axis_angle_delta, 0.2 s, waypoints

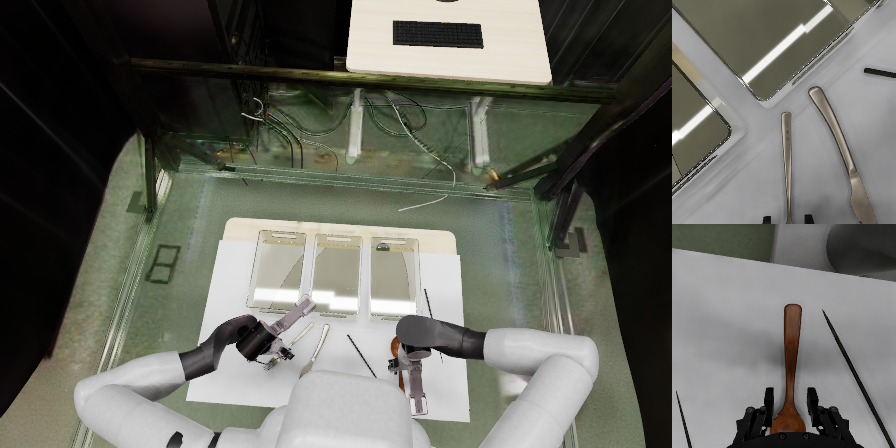R 238 -166 51, -14 -3 -99, -15 99 -1, 32. L 272 180 56, 16 -13 -98, -64 -77 0, 32. Camera 46 20 1292, 46 3 -89, 9 -100 1

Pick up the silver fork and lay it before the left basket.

right position: 0.1 0.1 0.7; rotation: 0.78 -0.50 -0.38 0.2; gripper: 3.2
left position: 0.1 0.1 0.1; rotation: 0.56 -0.62 -0.55 0.4; gripper: 3.2
